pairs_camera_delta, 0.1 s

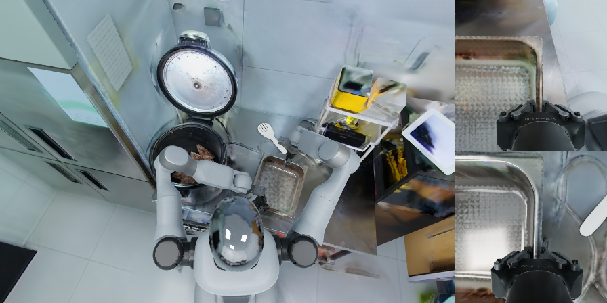R 345 81 1484, -3 52 85, 36 -79 49, 11. L 218 316 1343, 53 58 62, -34 82 -47, 13. Camera 1374, -2 -52 -85

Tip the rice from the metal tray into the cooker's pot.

R: position x=-1 y=+4 z=+3 rotation rx=-0.5 ry=-0.2 rz=-1.3 grip=-11 | L: position x=+9 y=+7 z=-2 rotation rx=-0.5 ry=+1.7 rz=-1.0 grip=-13
